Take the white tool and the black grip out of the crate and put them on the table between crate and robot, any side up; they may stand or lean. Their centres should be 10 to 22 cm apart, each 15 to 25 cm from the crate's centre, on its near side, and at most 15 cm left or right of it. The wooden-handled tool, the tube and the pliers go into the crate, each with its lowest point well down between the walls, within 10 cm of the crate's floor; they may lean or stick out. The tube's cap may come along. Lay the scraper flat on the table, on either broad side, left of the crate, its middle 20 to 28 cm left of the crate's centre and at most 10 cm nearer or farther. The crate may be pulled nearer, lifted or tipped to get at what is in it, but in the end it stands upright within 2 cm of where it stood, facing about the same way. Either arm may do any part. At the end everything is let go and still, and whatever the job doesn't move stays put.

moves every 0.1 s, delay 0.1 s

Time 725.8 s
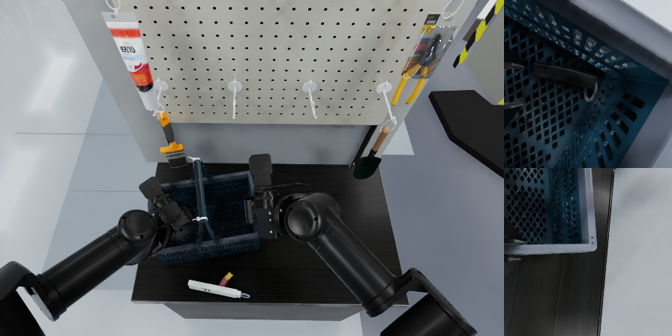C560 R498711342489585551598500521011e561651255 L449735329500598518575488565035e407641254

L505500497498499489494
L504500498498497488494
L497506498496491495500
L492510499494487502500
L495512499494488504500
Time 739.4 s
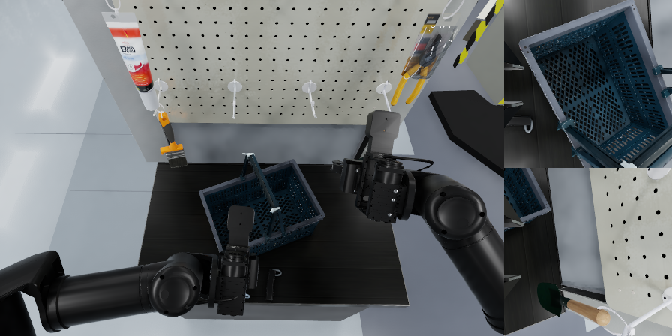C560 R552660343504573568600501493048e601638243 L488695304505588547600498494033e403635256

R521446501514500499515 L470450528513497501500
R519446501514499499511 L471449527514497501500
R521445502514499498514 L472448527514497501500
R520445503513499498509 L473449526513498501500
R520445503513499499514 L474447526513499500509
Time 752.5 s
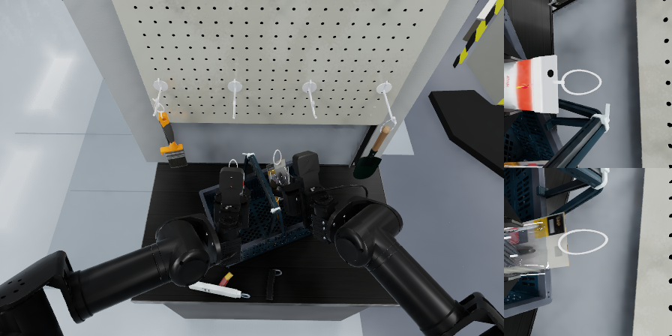C560 R516700354468561573592500539045e582651245 L486698347502559580600500497047e414642257

R495520506496499499490 L499521506497500500490
R496515506497500499490 L500518504497500500490
R496511505 L502514503
R497509504499500499490 L502511502498501500490
R498506503 L502507500
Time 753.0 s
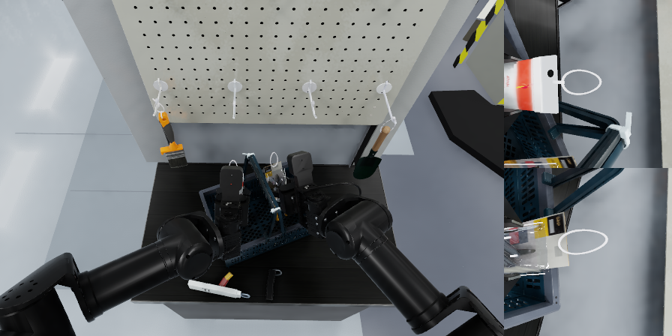C560 R515708356469565570592501539045e578651248 L485706350502562578600500497047e418644257

R498505502 L502507499
R498506501 L503508499
R498507500 L502509499
R497507500 L502510498
R498507500 L502509497
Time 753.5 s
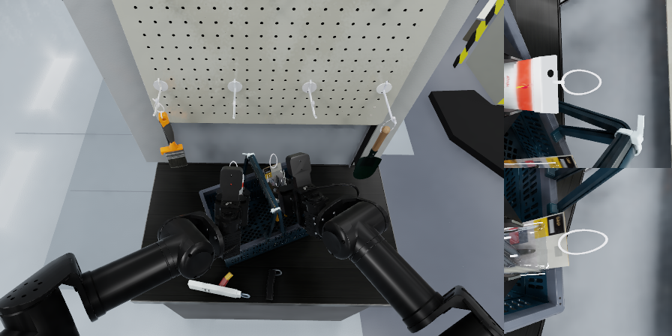C560 R514711357470565570592501539045e576651249 L484709350502562578600500497047e419644257

R498504499 L503506497
R498502499 L503504497
R498502499499499500520 L503504497499500501517
R498502499499499500520 L502504497499500501517
R499502499499499499518 L502504497499501500515
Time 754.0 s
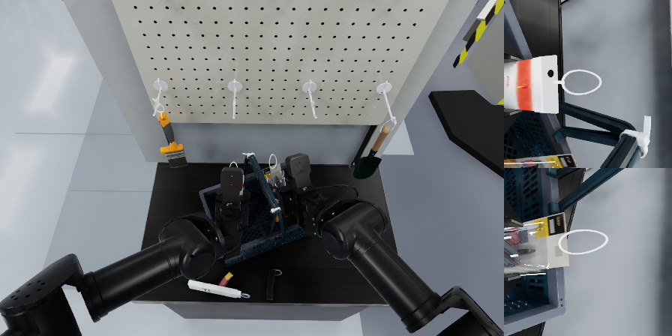C560 R514712357469565570592501540057e576651249 L485709350502562578600500498056e419644257

R499502499499500499507 L501503497499501500506
R499501499e497503498 L500502498
hold
hold
hold
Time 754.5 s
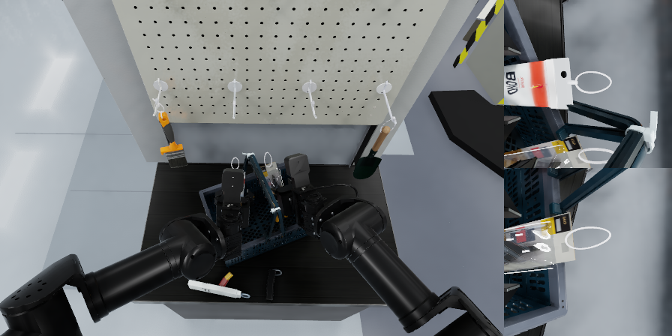C560 R514712357470565569592501540063e575652249 L485710350502563578600500497062e419644257

hold
hold
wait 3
R503492493 L499492492
R506484486 L499484483
R512475478 L499475474
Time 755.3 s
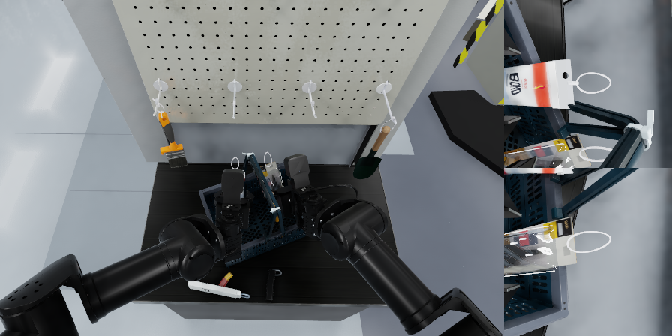C560 R514709354469566569592501540063e578652246 L485707346502563577600501497062e416644256

R514470472 L499470468
R522466475 L486466473
R529464480 L474466479
R539463489 L458466491
R543463494 L453467498
